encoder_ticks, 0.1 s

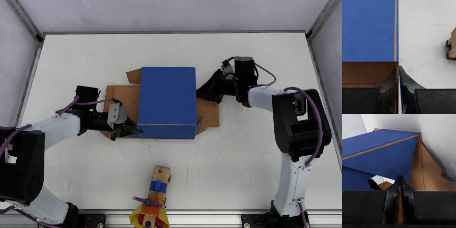R joints 10 125 71 11 -47 56, 442 -82 47, 36 81 -47, -19 -42 -88, 0. L joints -9 100 46 -10 74 63, 285 108 81, -2 -97 -25, -100 2 0, 3. Camera -25 -3 869, 42 1 -91, 0 -100 -1
2157,3473,2857,2175,1514,2682,0,1951,3182,2574,1930,2888,2767,3

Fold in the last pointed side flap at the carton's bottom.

2089,3460,2853,2107,1457,2604,0,1951,3182,2574,1930,2888,2767,0
